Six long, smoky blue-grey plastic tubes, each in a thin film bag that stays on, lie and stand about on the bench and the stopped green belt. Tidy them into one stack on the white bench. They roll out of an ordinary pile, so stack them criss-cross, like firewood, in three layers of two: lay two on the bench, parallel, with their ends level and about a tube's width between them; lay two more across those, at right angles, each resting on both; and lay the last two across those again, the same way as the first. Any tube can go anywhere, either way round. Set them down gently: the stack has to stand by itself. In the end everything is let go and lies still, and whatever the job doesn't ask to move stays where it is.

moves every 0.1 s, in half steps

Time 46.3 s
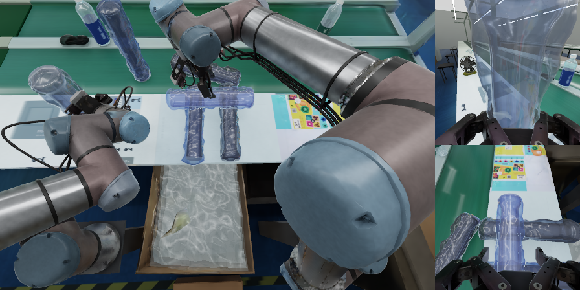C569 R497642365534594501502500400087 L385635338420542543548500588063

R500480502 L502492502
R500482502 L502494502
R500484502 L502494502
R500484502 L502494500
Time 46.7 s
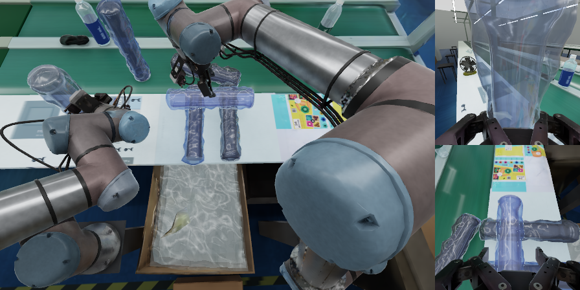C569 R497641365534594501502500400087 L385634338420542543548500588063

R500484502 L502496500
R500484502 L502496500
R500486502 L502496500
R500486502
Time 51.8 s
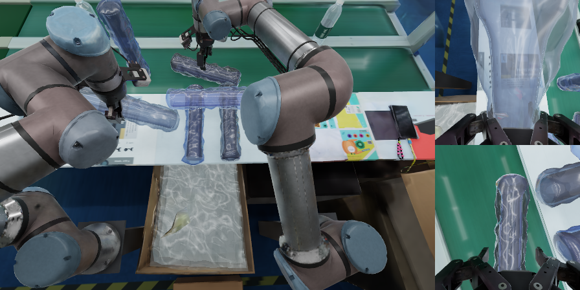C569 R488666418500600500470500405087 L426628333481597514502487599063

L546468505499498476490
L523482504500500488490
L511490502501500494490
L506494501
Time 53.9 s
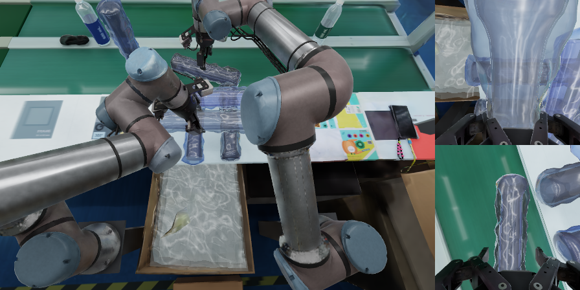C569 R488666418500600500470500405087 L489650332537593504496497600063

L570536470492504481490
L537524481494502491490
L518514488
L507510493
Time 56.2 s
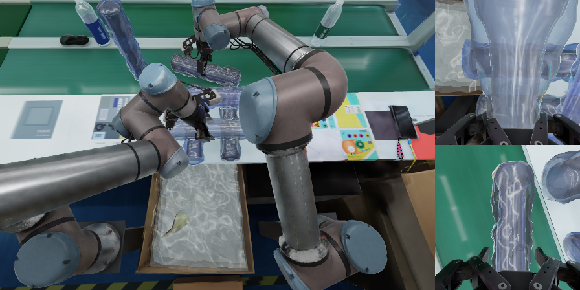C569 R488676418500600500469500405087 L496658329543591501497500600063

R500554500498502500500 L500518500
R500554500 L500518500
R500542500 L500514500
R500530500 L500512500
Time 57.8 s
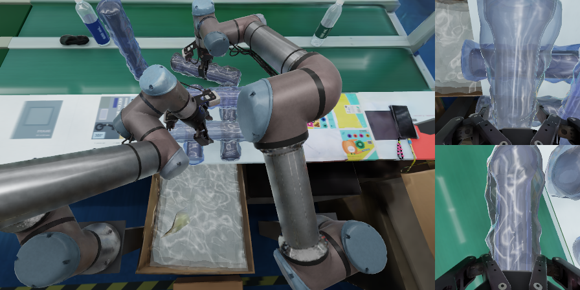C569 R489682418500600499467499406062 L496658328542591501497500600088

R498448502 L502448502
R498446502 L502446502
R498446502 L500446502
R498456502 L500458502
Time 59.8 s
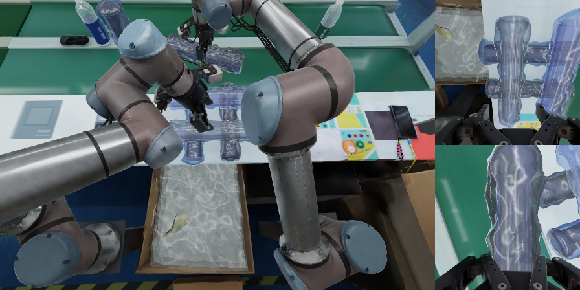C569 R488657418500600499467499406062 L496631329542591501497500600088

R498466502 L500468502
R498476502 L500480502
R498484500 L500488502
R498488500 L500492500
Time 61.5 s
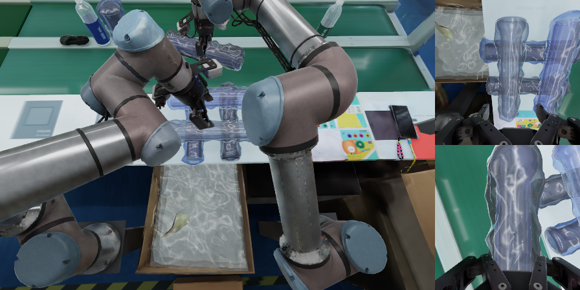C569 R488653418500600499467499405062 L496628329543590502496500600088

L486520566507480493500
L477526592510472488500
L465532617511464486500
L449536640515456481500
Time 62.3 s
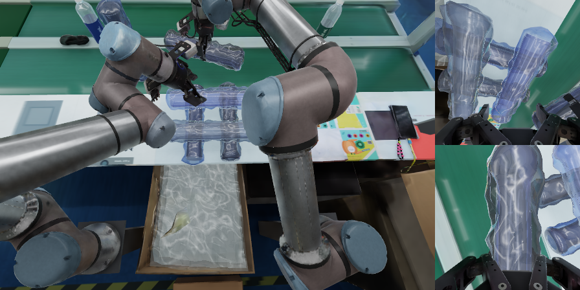C569 R488653418500600499467499406062 L485635360551581529463491592088

L349536680527432468500
L327534672527430468500
L310530658528430466500
L295526643528430466500
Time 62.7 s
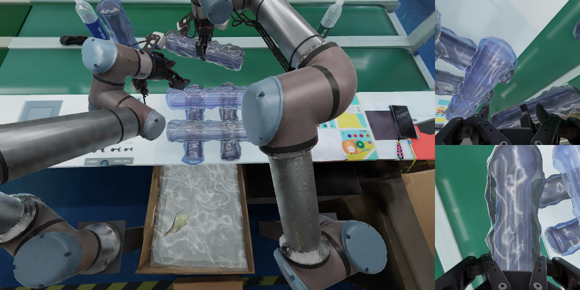C569 R488653418500600499467499406062 L465639381549570552437488576088

L283520623530430466500
L277516602530432466500
L277512581530436466500
L281508560530440468500
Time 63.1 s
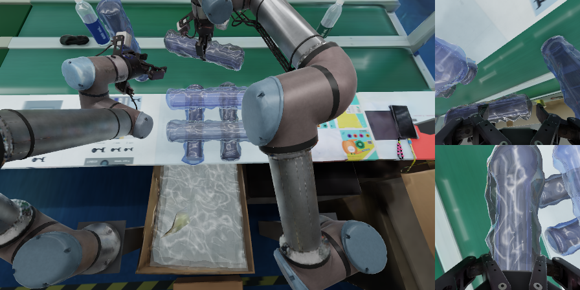C569 R488653418500600499467499406062 L439640395540555573416490554088

L292506542529446470500
L308502527527450472500
L327502513524456475500
L352500504521464480500
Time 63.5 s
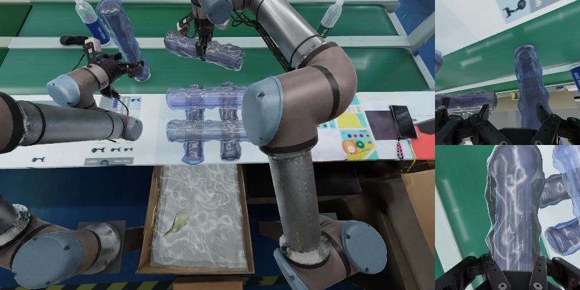C569 R488654418500600499467499406062 L416640399529542586406496534088

L382500498517472484500
L414500496512480488500
L444502496507486493500
L469502496503492495500
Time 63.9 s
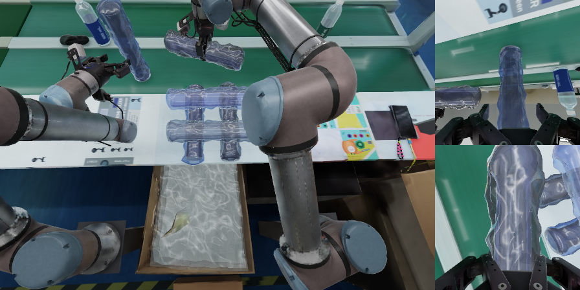C569 R488653418500600499467499406062 L404640399523535591403500524088

L483504497
L491504498
L496504499
L498504498
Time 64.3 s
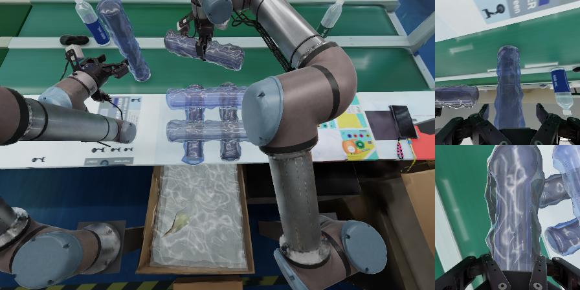C569 R488653418500600499467499406062 L403640399522534591403500523088

hold
R501498496500502500490
R506490487500508500490
R511478471500518500490
R517464452502530500490
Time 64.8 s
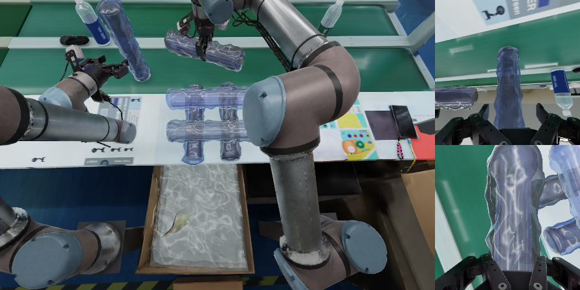C569 R489652417500600499464499407062 L403641399522535591403500523088

R524450432502544500490
R531438408502554500490
R537432387500566500490
R545428365500574500490
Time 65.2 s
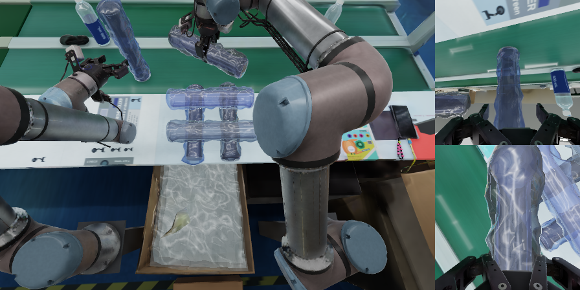C569 R492645407500600500445500416062 L403641399522535591403500523088

R552430347500580500490
R557436332500584500490
R563444319500588500490
R566454310500588500490
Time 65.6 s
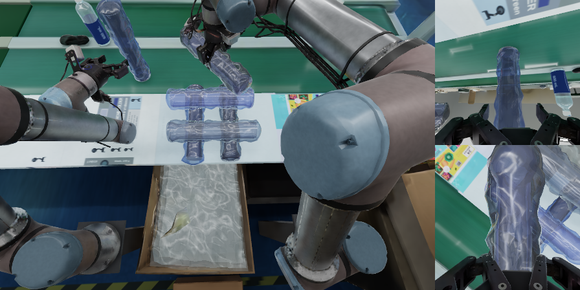C569 R499637387500600500420500440062 L403641399522535591403500523088

R567466308500586500490
R566478310500584500490
R563488319500578500490
R558498334500570500490
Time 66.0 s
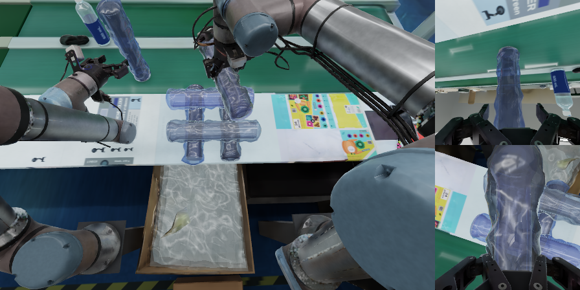C569 R507633365501600500404500471062 L403641399522535591403500523088

R551504354500562500490
R542508380500550500490
R532508412500536502490
R520506443500524502490
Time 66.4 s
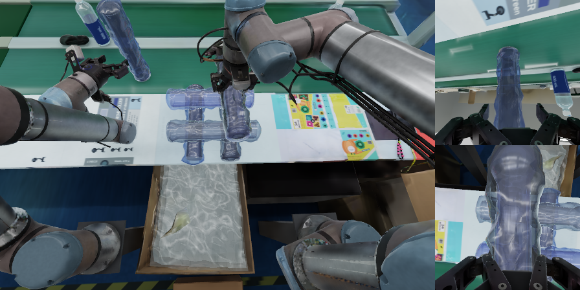C569 R513634350500600500400500493062 L403641399522535591403500523088

R510504468500514502490
R505502483500506500490
R503502493
hold
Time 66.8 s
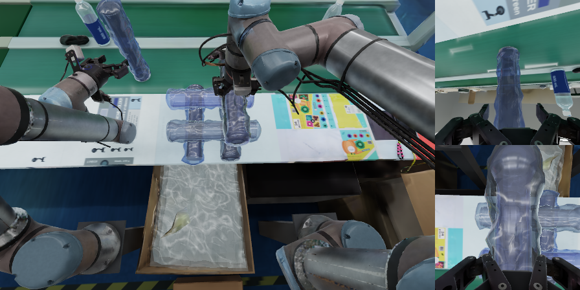C569 R514634347500600500400500497062 L403641399522535591403500523088

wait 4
R500506500 L504502511
R500510500 L506504523
R500514500 L508508533
R500518500 L512514541
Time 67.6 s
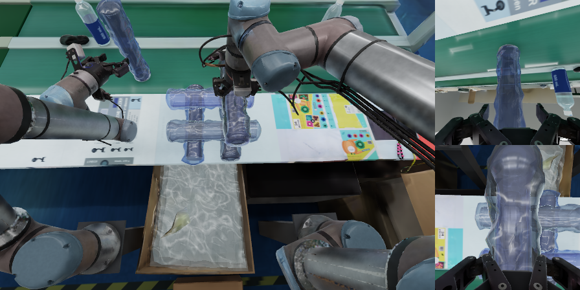C569 R514635347500600500400500497062 L403640401522534591403500523088

R500520500 L513516544
R500522500 L513516544
R500518500 L509514535
R500518500 L509514535
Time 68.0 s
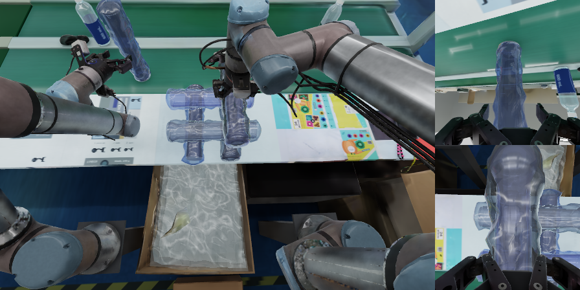C569 R514637347500600500400500497062 L405642406522534591403500523088

R500518500 L509514537
R500520500 L510514541
R500520500 L511516545
R500522500 L511516547
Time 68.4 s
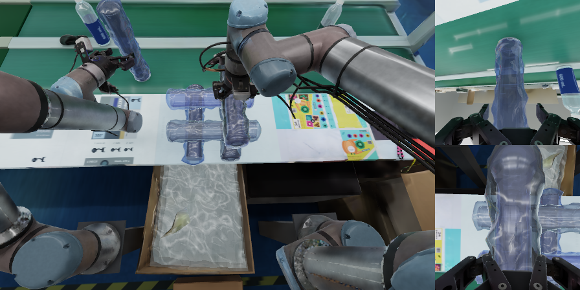C569 R514639347500600500400500497062 L406643411522534591403500523088

R500522500 L511516547
R500518500 L509514537
R500518500 L509514535
R500518500 L509514537
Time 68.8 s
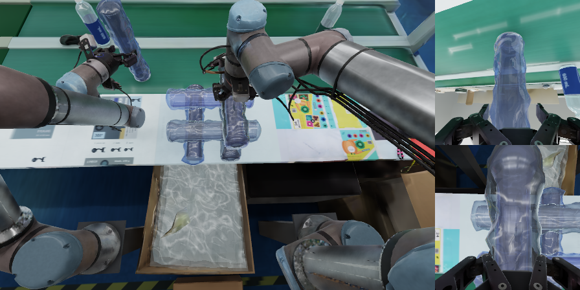C569 R514641347500600500400500497062 L407644416522534591403500523088

R500518500 L512516541
R500520500 L512516542
R500520500 L513516544
R500522500 L513516546
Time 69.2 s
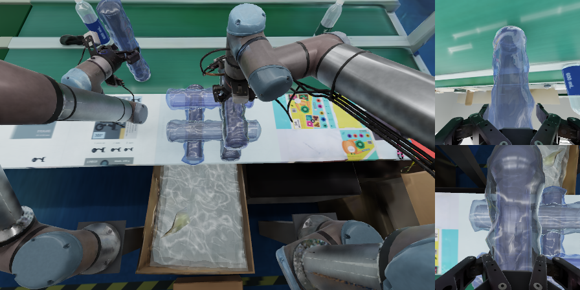C569 R514643347500600500400500497062 L409645421522534591403500523088

R500518500 L509514537
R500514498 L507512525
R500512498 L503510514
R500508498 L501508506
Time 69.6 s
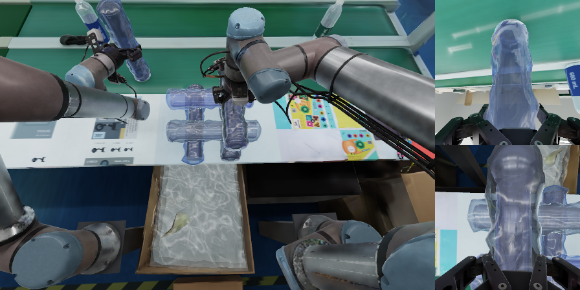C569 R514645347500600500400500497062 L410646424522534591403500523088

R500506500 L500506502
R500504500500500500526 L500504502500500500460
R500502500500500500526 L500504500500500500460
R500502500500500500526 L500502500500500500460
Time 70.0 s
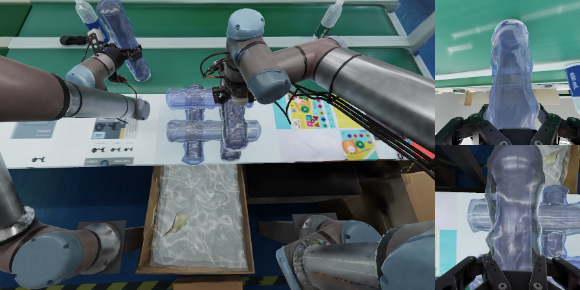C569 R514645347500600500400500497062 L410647425522534591403500523081

R500500500500500500526 L500498500
R500498500498500500525 L500496500500500500460
R500494500498500500507 L500494500500500500460
R500486500 L500482500500500500460
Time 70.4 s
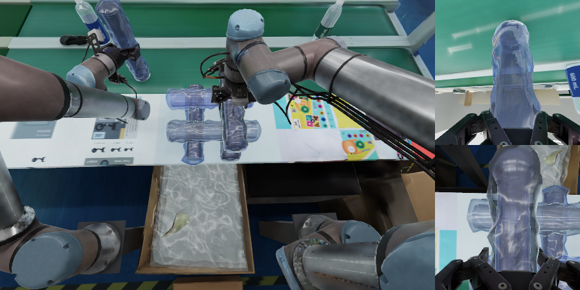C569 R514645346500600500400500497087 L410647425522534591403500523062

R500478502 L500470500500500500460
R500470502 L500458500
R500466502 L500450500
R498462502 L500448498
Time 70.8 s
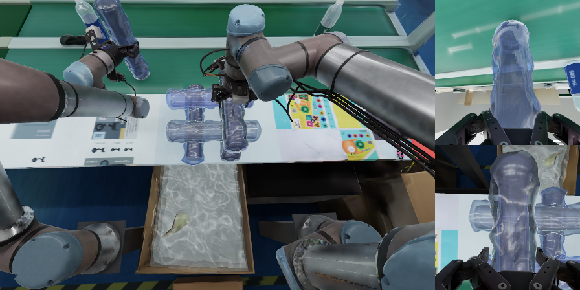C569 R514643346500600499400500497087 L410643425522535591403500523062

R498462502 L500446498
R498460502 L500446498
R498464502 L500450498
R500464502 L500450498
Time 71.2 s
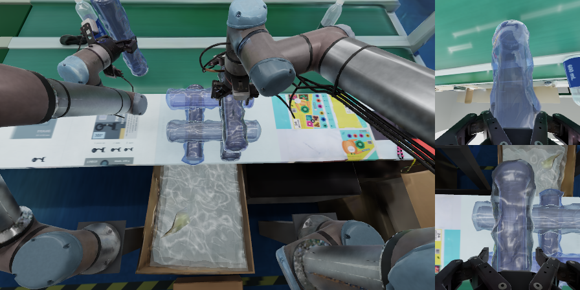C569 R514639346500600499400500497087 L410637425522535591403500523062

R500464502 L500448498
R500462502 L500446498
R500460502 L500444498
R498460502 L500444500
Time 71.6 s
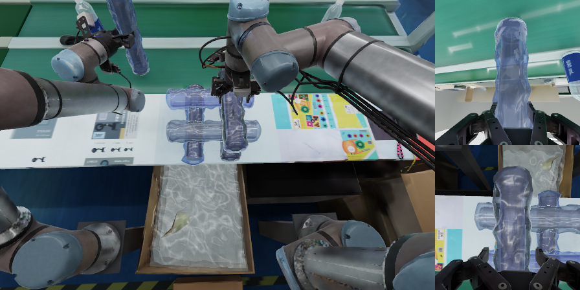C569 R514635346500600499400500497087 L410632425522535591403500523056

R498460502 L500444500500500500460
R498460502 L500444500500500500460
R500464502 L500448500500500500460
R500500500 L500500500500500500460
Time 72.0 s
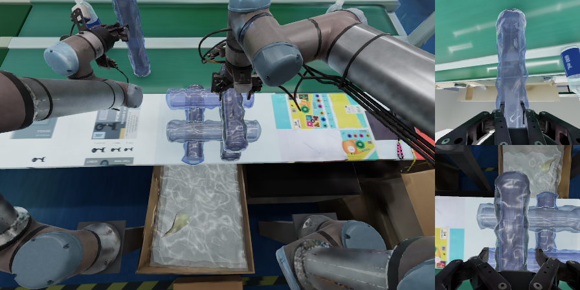C569 R514631346500600499400500497087 L410626425522535591403500523022

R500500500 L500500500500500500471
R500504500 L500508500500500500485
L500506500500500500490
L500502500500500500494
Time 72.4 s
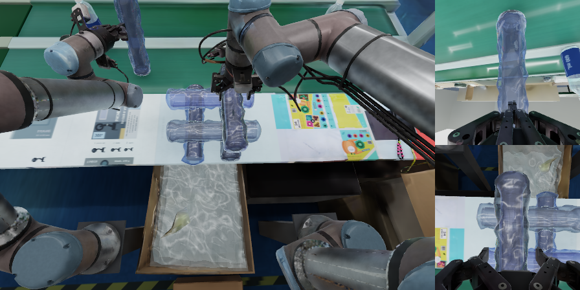C569 R514632346500600499400500497087 L410627425522535591403500523001

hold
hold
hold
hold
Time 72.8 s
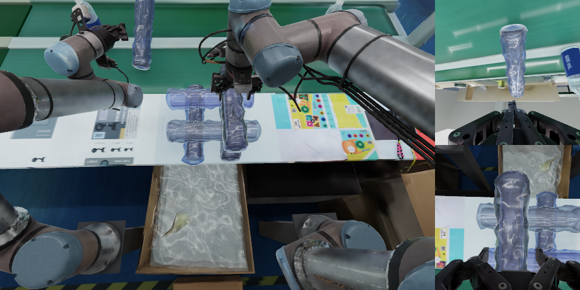C569 R514632346500600499400500497087 L410627425522535591403500523001

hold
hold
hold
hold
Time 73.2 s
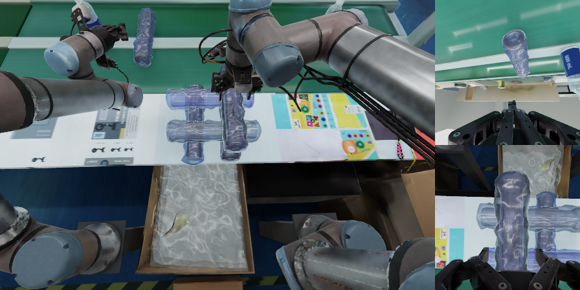C569 R514631346500600500400500497087 L410627425522535591403500523001

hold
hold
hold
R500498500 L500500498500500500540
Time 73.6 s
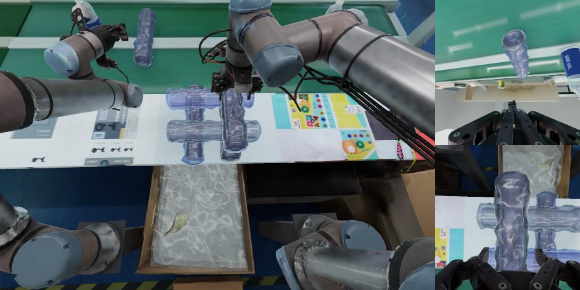C569 R514631346500600500400500497087 L410627425522535591403500523001

L500500498500500500540
R500494500 L500500498500500500540
R500492500 L500498500500500500540
R498490502 L500498500500500500540
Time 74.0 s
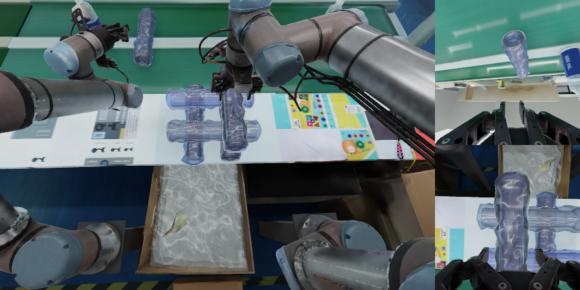C569 R514631346500600499400500497087 L410627425522535591403500523035

R498490502 L500498500500500500540
R498490502 L500500500500500500540
R498490500 L500500500500500500540
R500490500 L500502500500500500536
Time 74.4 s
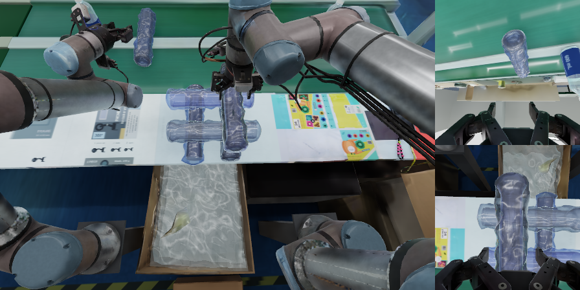C569 R514630346500600499400500497087 L410627425522535591403500523072

R500490500 L500502500500500500522
R500492500 L500502500500500500510
R500494502 L500502500500500500508
R498496502
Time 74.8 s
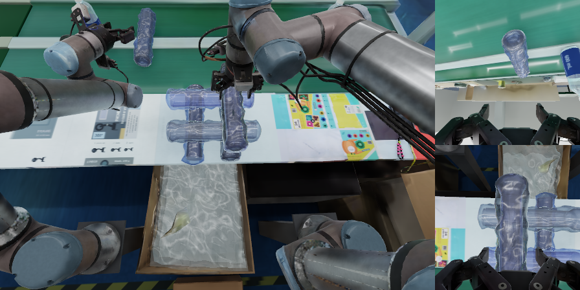C569 R514629346500600499400500497087 L410627425522535591403500523088

hold
hold
hold
hold
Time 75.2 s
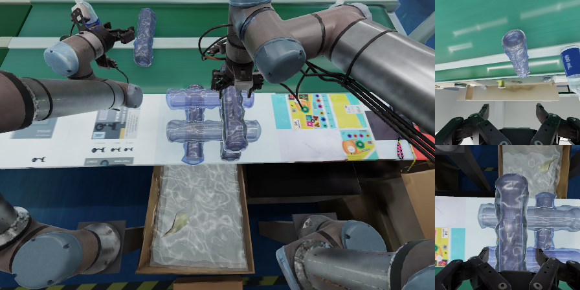C569 R514629347500600500400500497087 L410627425522535591403500523088

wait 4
L501500504
L501506516496500501500
L504514534492498500500
L505524558486496501500
L507536578480494500500
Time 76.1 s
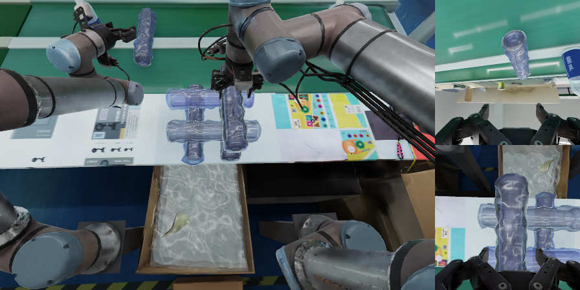C569 R514629347500600499400500497087 L410629428521538590403501522088

L507546599474492501500
L507556613469492500500
L507564623464490501500
L506568629460488502500
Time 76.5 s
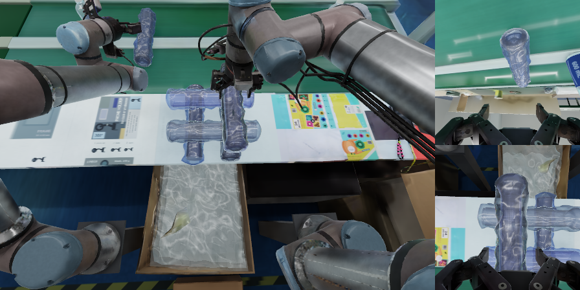C569 R514629347500600499400500497087 L412635441518549585402503519088

L505572631458488502500
L502574628456486502500
L499576622454486503500
L495574611452484503500
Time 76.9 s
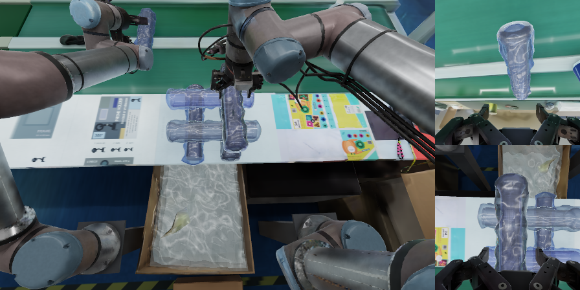C569 R514629347500600500400500497087 L412644456513564576401505513088

L491572600452484505500
L488568586452484505500
L485564572452484507500
L482558556454484507500
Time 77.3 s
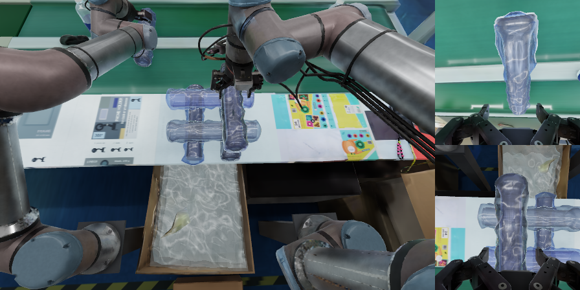C569 R514629347500600499400500497087 L411653468507578562400505505088

L482552542456484506500
L479546530460486506500
L479538518465486507500
L480532510469488506500
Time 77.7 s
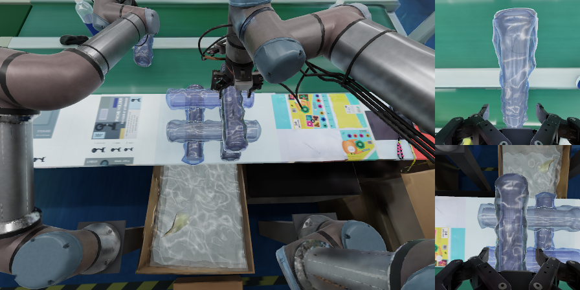C569 R514629347500600499400500497087 L409659472502588548400503499088

L482526503472490505500
L484520501478492504500
L488514500484494503500
L492508500490496502500
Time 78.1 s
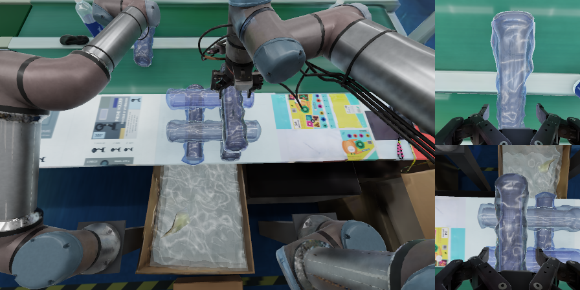C569 R514629347500600499400500497087 L408662472498592539400500495088

L494504499494498501500
L496500501
L496500501
hold
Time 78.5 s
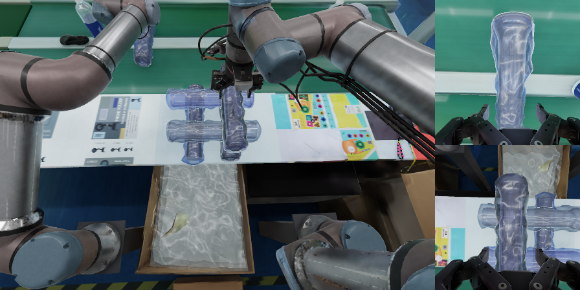C569 R514629347500600499400500497087 L407662472498593537400500494088

hold
hold
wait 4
L500510500
L500522500
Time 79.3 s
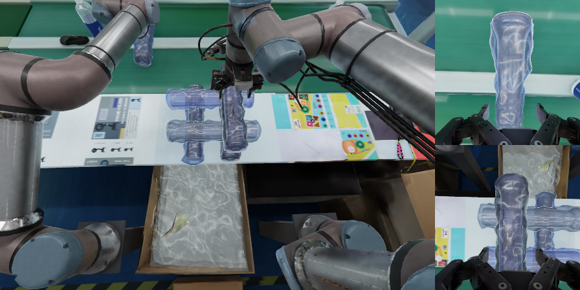C569 R514629347500600499400500497087 L407662472498593537400500494088

L500536500
L500546500
L500550500
L500552500
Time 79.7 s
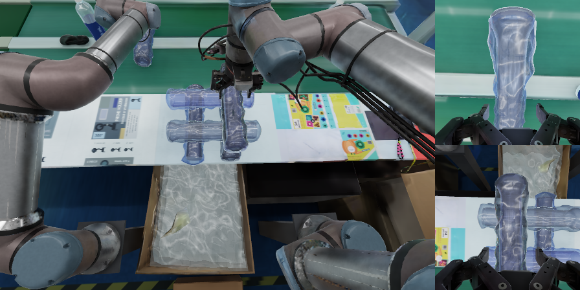C569 R514629347500600499400500497087 L407667472498593537400500494088

L500546500
L500546500
L502548500
L502550500
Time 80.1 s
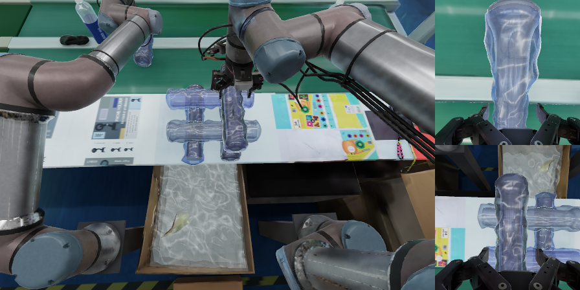C569 R514629347500600499400500497087 L407672472498593537400500494088

L502552500
L502552500
L500552500
L500546500
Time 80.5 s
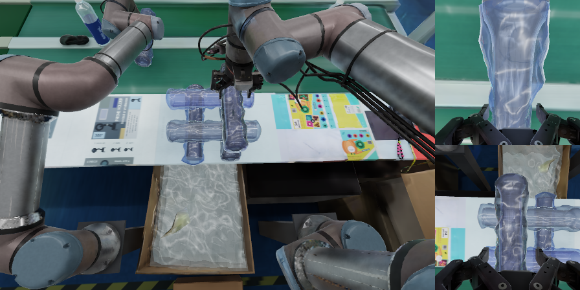C569 R514629347500600499400500497087 L407678473498593537400500494088

L500534500
L502524498
L502514498
L502508498
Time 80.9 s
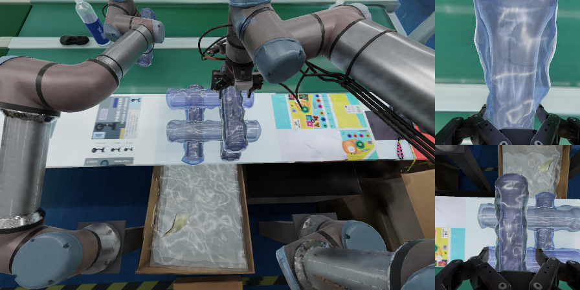C569 R514629347500600499400500497087 L407681473498593537400500494088

L502506498500500500460
L500504498500500500460
L500504500500500500460
hold
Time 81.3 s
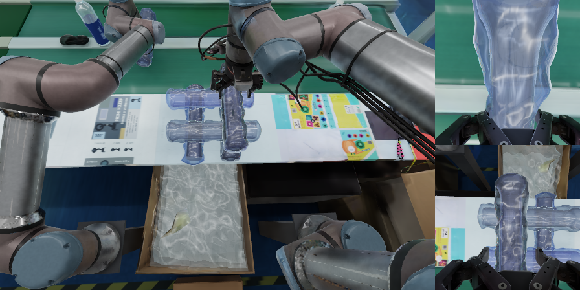C569 R514629347500600499400500497087 L407682472498593537400500494068

L500500500500500500460
L500500500500500500460
L500500500500500500460
L500500500500500500460
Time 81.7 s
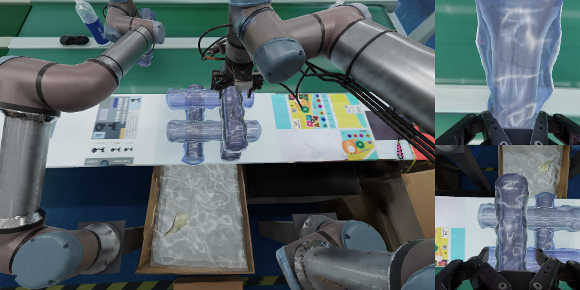C569 R514629347500600499400500497087 L407682472498593537400500494063

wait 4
L500498500
L500496500
L500484500
L500472500
L500460500
L500448500
L501438504
